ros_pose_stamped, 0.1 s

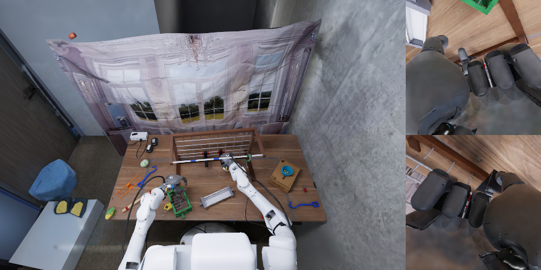R 661 -76 86, 15 -1 -99, -99 1 -15, 4, tips -43 -160 226, -44 -170 227, -17 -147 130, 6 -146 128, 25 -145 122. L 441 178 177, 0 -26 -97, 100 2 0, 25, tips -77 148 218, -78 181 218, -37 148 124, -17 150 124, 3 154 118. Camera -89 39 1346, 63 2 -77, 0 -100 -3
right_pose: {position: {x: 0.6612, y: -0.0758, z: 0.0860}, orientation: {x: -0.700, y: 0.711, z: -0.056, w: 0.049}}
right_gripper: {position: 0.0042}
right_thumb: {thumb_x: -0.0425, thumb_y: -0.1596, thumb_z: 0.2258}
right_index: {index_x: -0.0440, index_y: -0.1703, index_z: 0.2273}
right_middle: {middle_x: -0.0171, middle_y: -0.1474, middle_z: 0.1298}
right_ring: {ring_x: 0.0061, ring_y: -0.1464, ring_z: 0.1279}
right_little: {little_x: 0.0249, little_y: -0.1447, little_z: 0.1219}
left_pose: {position: {x: 0.4409, y: 0.1780, z: 0.1773}, orientation: {x: 0.692, y: 0.710, z: -0.091, w: 0.092}}
left_gripper: {position: 0.0253}
left_thumb: {thumb_x: -0.0773, thumb_y: 0.1479, thumb_z: 0.2181}
left_index: {index_x: -0.0780, index_y: 0.1814, index_z: 0.2185}
left_middle: {middle_x: -0.0366, middle_y: 0.1483, middle_z: 0.1244}
left_ring: {ring_x: -0.0170, ring_y: 0.1503, ring_z: 0.1236}
left_little: {little_x: 0.0029, little_y: 0.1542, little_z: 0.1178}

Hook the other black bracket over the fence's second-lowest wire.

right_pose: {position: {x: 0.6574, y: -0.0761, z: 0.0909}, orientation: {x: -0.696, y: 0.717, z: -0.036, w: 0.015}}
right_gripper: {position: 0.0000}
right_thumb: {thumb_x: -0.0426, thumb_y: -0.1595, thumb_z: 0.2259}
left_pose: {position: {x: 0.4408, y: 0.1781, z: 0.1772}, orientation: {x: 0.692, y: 0.710, z: -0.091, w: 0.092}}
left_gripper: {position: 0.0277}
left_thumb: {thumb_x: -0.0768, thumb_y: 0.1488, thumb_z: 0.2179}
left_index: {index_x: -0.0779, index_y: 0.1812, index_z: 0.2184}
left_ring: {ring_x: -0.0171, ring_y: 0.1504, ring_z: 0.1235}
